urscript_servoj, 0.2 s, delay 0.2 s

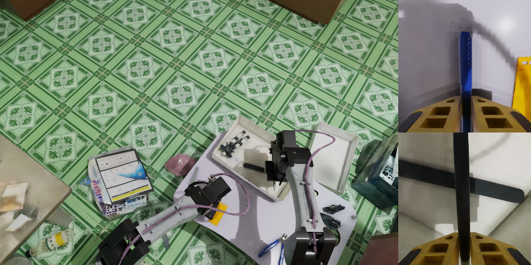R joints 8 143 134 -78 0 0, 490 -235 330, 6 2 -100, 14 -99 -1, 8. L joints -43 131 100 -49 -4 -21, 357 -3 273, 18 -6 -98, -37 -93 -1, 8. Camera 159 -15 1321, 42 7 -91, 17 -99 0
servoj([0.1468, 2.4924, 2.3458, -1.3613, -0.0042, 0.0077]) # right
rq_move(232) # right
servoj([-0.7431, 2.2893, 1.7437, -0.8495, -0.0754, -0.3623]) # left
rq_move(233) # left

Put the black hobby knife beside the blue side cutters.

servoj([0.1460, 2.4067, 2.3521, -1.3563, -0.0043, 0.0069]) # right
rq_move(241) # right
servoj([-0.7443, 2.2896, 1.7327, -0.8429, -0.0724, -0.3684]) # left
rq_move(243) # left
